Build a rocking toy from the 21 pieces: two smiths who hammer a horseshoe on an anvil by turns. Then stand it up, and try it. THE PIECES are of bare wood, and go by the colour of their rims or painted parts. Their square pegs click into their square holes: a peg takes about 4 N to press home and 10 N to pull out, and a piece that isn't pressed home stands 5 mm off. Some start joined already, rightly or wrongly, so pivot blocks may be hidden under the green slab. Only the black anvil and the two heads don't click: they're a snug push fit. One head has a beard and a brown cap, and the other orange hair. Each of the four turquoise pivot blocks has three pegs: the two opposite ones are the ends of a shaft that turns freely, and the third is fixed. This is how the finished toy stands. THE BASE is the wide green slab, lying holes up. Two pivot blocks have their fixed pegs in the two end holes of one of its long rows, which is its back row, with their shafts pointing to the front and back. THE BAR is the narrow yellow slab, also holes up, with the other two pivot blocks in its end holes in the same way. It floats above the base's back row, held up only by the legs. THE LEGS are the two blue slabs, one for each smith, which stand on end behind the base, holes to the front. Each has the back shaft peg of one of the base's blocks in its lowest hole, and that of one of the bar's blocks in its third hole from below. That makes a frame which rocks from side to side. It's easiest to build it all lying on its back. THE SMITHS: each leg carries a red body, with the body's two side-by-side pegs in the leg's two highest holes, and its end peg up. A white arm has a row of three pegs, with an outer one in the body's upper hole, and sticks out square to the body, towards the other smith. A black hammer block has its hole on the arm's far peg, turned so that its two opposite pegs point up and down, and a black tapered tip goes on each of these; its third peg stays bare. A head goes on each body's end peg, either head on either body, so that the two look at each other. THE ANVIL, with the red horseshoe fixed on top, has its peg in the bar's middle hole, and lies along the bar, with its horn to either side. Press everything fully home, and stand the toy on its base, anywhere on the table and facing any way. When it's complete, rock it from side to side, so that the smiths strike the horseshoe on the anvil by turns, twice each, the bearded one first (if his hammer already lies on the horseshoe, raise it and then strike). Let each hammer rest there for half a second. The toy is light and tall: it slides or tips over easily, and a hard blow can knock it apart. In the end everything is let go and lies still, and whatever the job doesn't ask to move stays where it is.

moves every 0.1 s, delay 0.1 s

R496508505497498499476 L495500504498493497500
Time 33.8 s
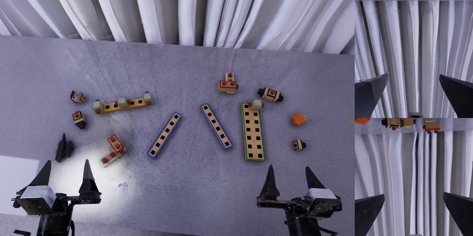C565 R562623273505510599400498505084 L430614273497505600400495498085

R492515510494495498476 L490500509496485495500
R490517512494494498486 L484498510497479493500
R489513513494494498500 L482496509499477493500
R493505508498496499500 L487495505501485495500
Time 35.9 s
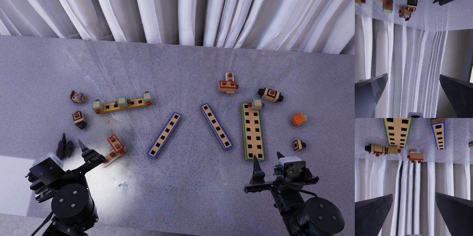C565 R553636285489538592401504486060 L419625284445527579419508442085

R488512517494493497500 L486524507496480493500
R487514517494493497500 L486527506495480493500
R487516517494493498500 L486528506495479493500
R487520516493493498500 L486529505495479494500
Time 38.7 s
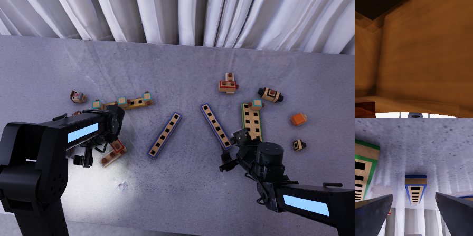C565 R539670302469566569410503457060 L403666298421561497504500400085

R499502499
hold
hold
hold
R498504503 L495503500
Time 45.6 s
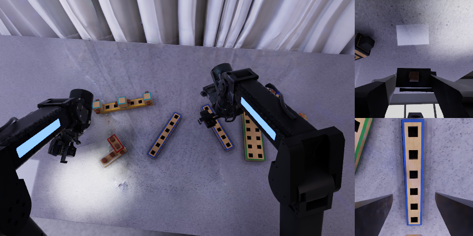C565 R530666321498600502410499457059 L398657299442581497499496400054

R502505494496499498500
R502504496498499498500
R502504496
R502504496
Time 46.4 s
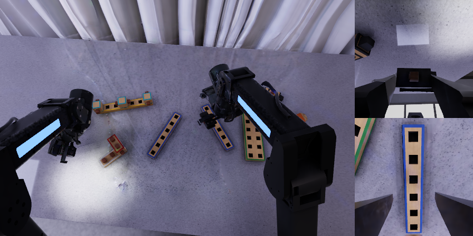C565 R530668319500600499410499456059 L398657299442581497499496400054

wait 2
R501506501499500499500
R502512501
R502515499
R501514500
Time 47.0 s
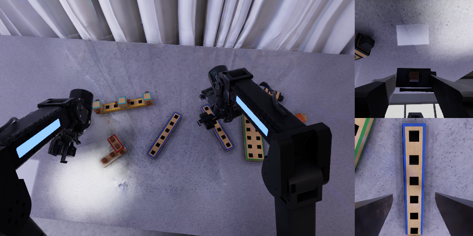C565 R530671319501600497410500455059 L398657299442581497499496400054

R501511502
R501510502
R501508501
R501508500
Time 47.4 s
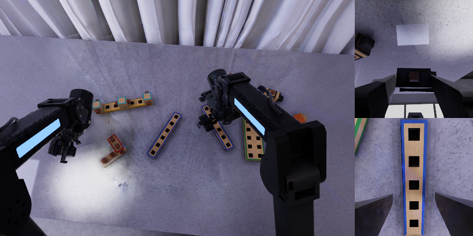C565 R530674319501600498411500455059 L398657299442581497499496400054

R501508500
R501506501
R501504501
R502503501
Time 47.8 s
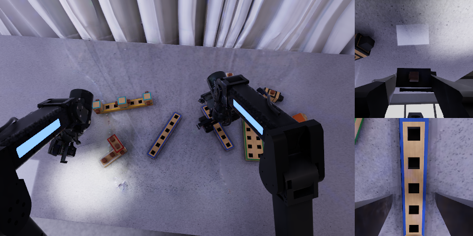C565 R530676319501600498411500455059 L398657299442581497499496400054

R502503501500500500460
R502504500499500500460
R501503500500500500472
R501501500500500500488
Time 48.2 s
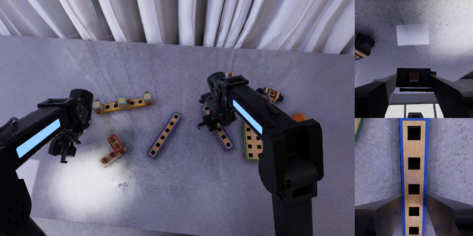C565 R530677319501600497411500455031 L398657299442581497499496400054

R501501500500500500488
R501501500500500500488
R501494500 L503497502499501492490
R500488500 L507494503499503484490
R500480500 L510493502498504479490
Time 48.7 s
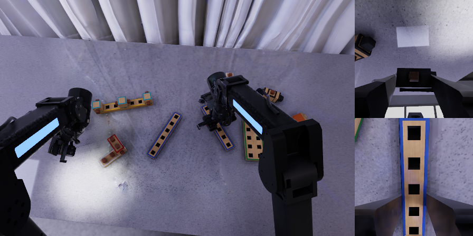C565 R530676319501600497411500455031 L399655300448586498498496400054

R500474501 L513496501497504477490
R497480499500503500490 L514499501496505477490
R495489495500507500490 L514500501497505477490
R493496492500509500490 L514502501497505477490
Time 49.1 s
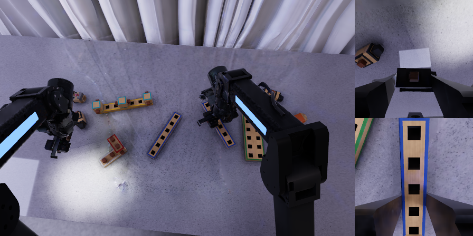C565 R530671319501600497409500458031 L402653301472596497492495400054

R493496493501510500490 L514504501497504476490
R493495496501511501490 L515505501497504476490
R493495496501511501490 L515504501497505476490
R493496495501511501490 L515505501497505476490
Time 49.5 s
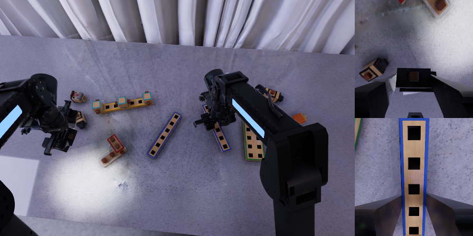C565 R528671316501600496405500469031 L405654302499600494486494401054

R492496495501510500490 L515505500497505476490
R492496495502510500490 L516505500497505476490
R492496495502511501490 L516505501497505476490
R493495495501511501490 L516506501497504476490
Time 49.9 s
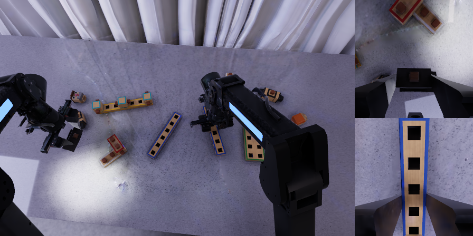C565 R526671313501600496402501480031 L409656303525596490479495402054

R493495496501511501490 L516507500498504476490
R493496494501510501490 L516508500498504476490
R493496494501510501490 L516508501498504475490
R494499497501508501490 L514510501498503479490
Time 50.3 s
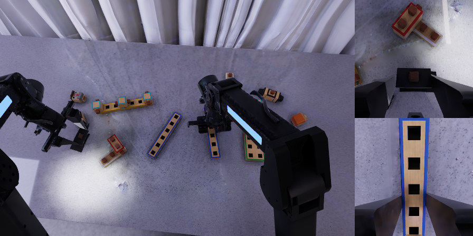C565 R524671311501600496400501492031 L413660304549586484473498404054

R495501499501506501490 L511510500498501485490
R497503499501504501490 L509509500499501489490
R497503499 L508507500500500490490
R497502500 L507507500499500491490
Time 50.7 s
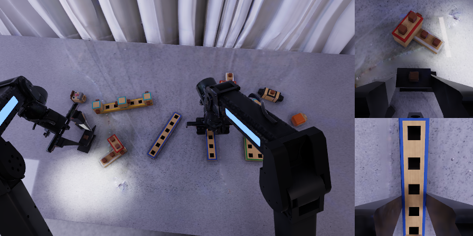C565 R523672310501600496400501497031 L415664304558579481470499405054

R497503501 L506506500499499493490
R498505500 L505507500499499495490
R499507500 L505507500500499496490
R499504500 L504505500500499496490
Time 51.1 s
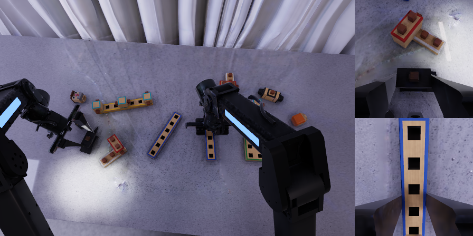C565 R523674310501600497400501497031 L415667304560577480470499405054

R498501500 L504502501500499496490
L504501501500498496490
L505500500500498496490
L504500500499498496490
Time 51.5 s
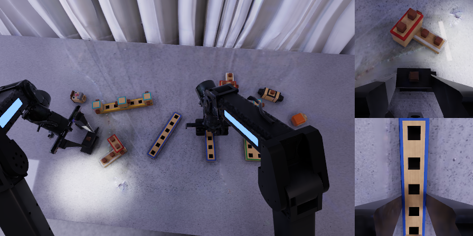C565 R523675310501600497400501497031 L415668304561577480470500405054

L504499501500498497490
L503500500
L502500499
hold
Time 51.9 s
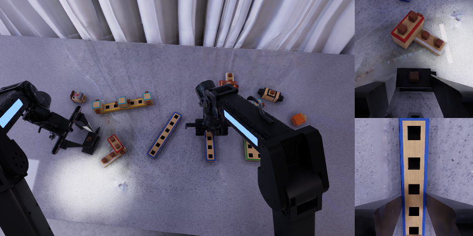C565 R522675310500600497400500498031 L416668304563575481471500404054

hold
hold
R500503500 L499501500498500496490
R499506500500501500490 L498501500497500493490
R499505499 L500501498497500494490
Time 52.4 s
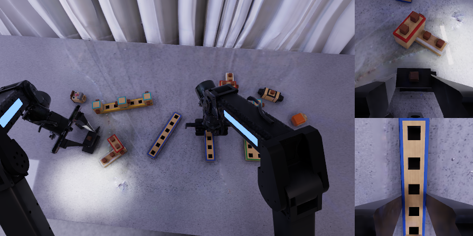C565 R522675310500600497400500498031 L416668305566573481472500404054

R500505499 L501501496496501493490
R500506499 L501500498496501491490
R501505499 L501503497496500493490
R501503499 L501503496498500496490
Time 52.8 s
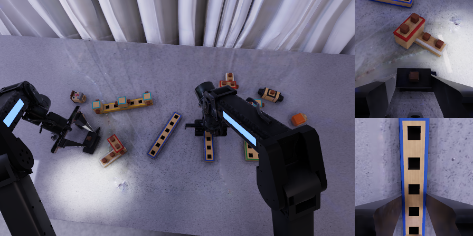C565 R522677310500600497400500499031 L415669304572566478472499404054

L501503498
L501503498
L501502498
L501502498
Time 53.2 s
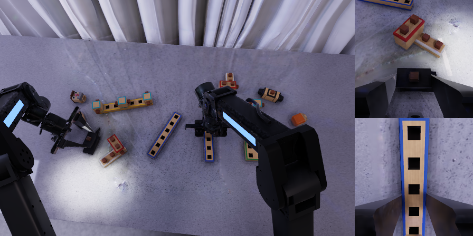C565 R522677310500600497400500499031 L415669304573565478472499404054

L501503498
L501503498
L501503498
L501502499
L500502499
R500500500500500500524 L500501500500500500524
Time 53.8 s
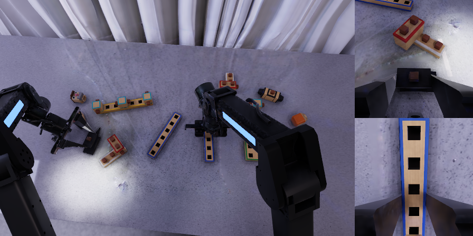C565 R522677310500600497400500499031 L416669304573565478472499404054

R500500501500500500524 L500500501500500500524
R500500500500500500517 L499498502501500500517
L499496502
L499496502
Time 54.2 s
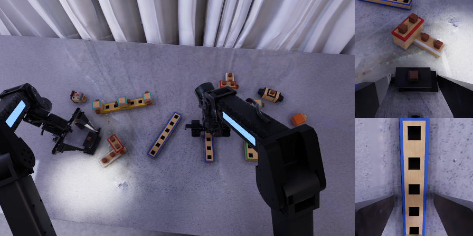C565 R522677310500600497400500499053 L416670304573565477471498404076

L499496502
L499495502
L499496501
L499496501
